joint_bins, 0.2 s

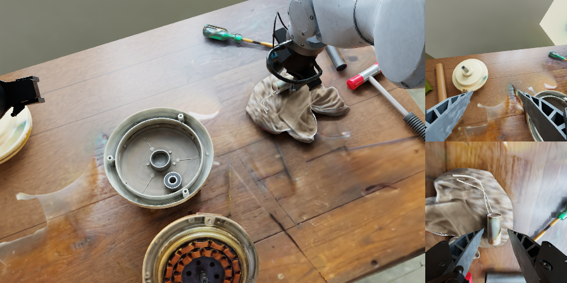R joints 16 -73 -91 -57 72 -14 37, 539 -327 44, 17 2 -99, 98 10 17, 44. L joints 6 -38 -13 -96 -135 51 58, 551 184 246, 52 -11 -84, -17 -98 3, 83. Camera 103 40 791, 43 -19 -88, -40 -91 0

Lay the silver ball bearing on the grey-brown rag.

135 128 127 123 128 128 130 136 128 128 128 128 128 128 128 255
